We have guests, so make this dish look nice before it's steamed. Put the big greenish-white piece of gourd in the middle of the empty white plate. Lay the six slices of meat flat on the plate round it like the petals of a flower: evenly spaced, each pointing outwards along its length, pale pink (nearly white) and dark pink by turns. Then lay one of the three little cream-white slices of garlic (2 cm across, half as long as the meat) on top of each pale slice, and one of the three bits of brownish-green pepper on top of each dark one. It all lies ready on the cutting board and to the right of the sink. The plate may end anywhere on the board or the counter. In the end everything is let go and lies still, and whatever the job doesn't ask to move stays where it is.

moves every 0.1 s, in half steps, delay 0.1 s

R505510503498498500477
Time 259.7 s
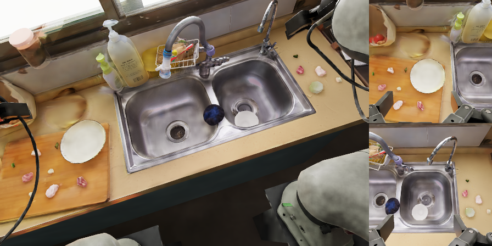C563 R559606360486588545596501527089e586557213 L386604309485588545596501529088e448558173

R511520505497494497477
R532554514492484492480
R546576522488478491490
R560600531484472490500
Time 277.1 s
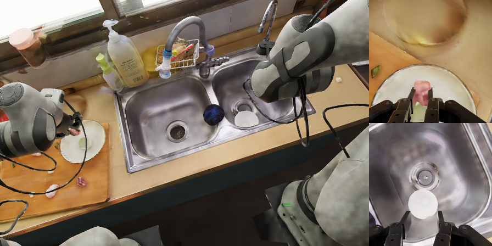C563 R553684369494599515599508485043e571533287 L369686340486597518578499563021e408539259

R618500589502512492500
R617500593504510493500
R613510594504508493500
R609520593504506493500e478540591
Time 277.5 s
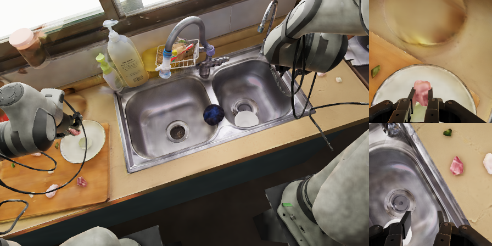C563 R579684387501598518597503475043e564537299 L369686340486597518578499563021e408539259

R583536580501504494500e492546591
R564544565501502496500
R526534537
R505524520
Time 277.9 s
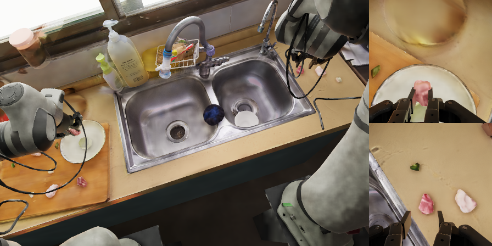C563 R596691401506598519596500472043e561544315 L369686340486597518578499563021e408539259

R495506505
hold
hold
hold
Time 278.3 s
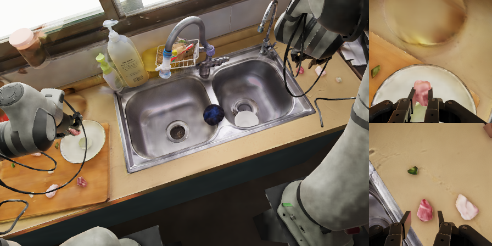C563 R596693402506598519596500472043e561547318 L369686340486597518578499563021e408539259

hold
hold
hold
hold
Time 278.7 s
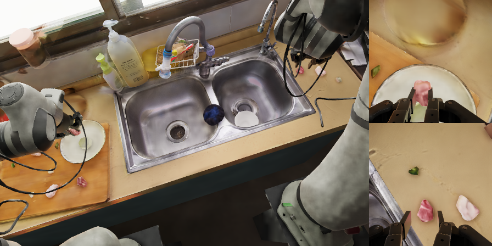C563 R596693402506598520596500473043e562547318 L369686340486597518578499563021e408539259

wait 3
R501506502500498500500 L497506503
R503510505500496500500 L496514509502500499490
R504522507 L496526509
R503530505 L497532505
R500530502 L500528500
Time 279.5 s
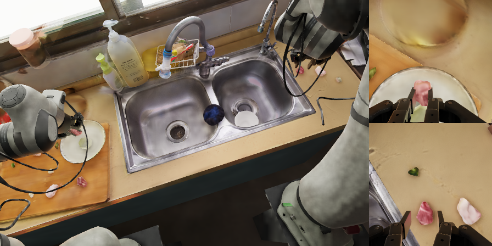C563 R597695403505598519597500474043e562548320 L368690341487597518578498563021e406541262

R500522502 L502522500
R500512502 L504514499
R501508502 L502508499
R502506500 L500500498502500500515
